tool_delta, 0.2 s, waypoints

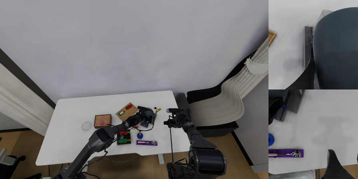R 245 826 334, 0 97 25, 100 0 -3, 34. L 81 956 459, 45 74 49, 88 -27 -40, 88. Camera 1058, -2 79 62, 100 2 0

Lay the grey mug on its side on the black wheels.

R500500500500500500501 L503497501500500500459
